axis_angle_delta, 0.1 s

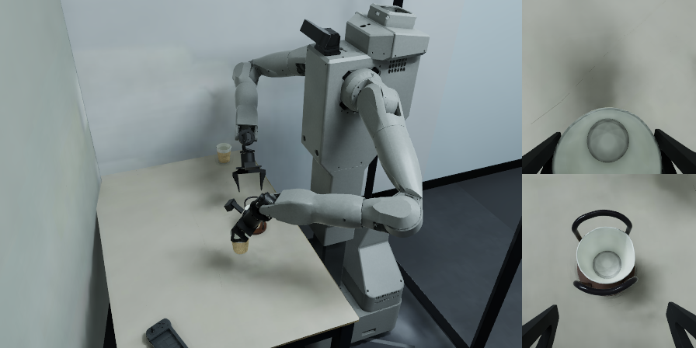R 388 -21 153, 13 57 -81, 97 -24 -1, 88. L 521 220 151, 39 -41 -83, -71 -70 1, 71. Camera 909 1486 1315, -29 -77 -56, -94 35 0

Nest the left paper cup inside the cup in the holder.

right position: -0.5 -3.0 0.2; rotation: -0.06 0.00 -1.00 2.4; gripper: 9.0
left position: -0.3 -0.1 1.3; rotation: -0.04 -0.28 -0.96 2.4; gripper: 6.8
